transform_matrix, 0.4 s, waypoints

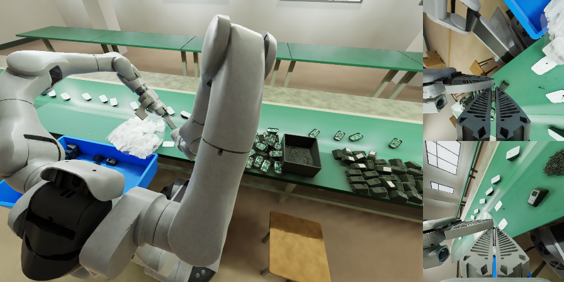R 452 85 158, 57 59 -57, -22 -56 -80, 3. L 478 89 169, -8 -64 -76, 56 60 -57, 10. Camera -82 -273 751, 67 21 -71, 30 -95 1
right matrix: 0.792 -0.217 0.570 0.452 -0.579 -0.560 0.592 0.085 0.191 -0.800 -0.569 0.158; gripper: 0.003
left matrix: -0.822 0.563 -0.084 0.478 0.478 0.601 -0.640 0.089 -0.310 -0.567 -0.763 0.169; gripper: 0.010

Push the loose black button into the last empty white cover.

right matrix: 0.792 -0.217 0.571 0.452 -0.581 -0.559 0.592 0.085 0.191 -0.800 -0.569 0.158; gripper: 0.001
left matrix: -0.822 0.564 -0.084 0.475 0.477 0.600 -0.641 0.089 -0.311 -0.567 -0.763 0.167
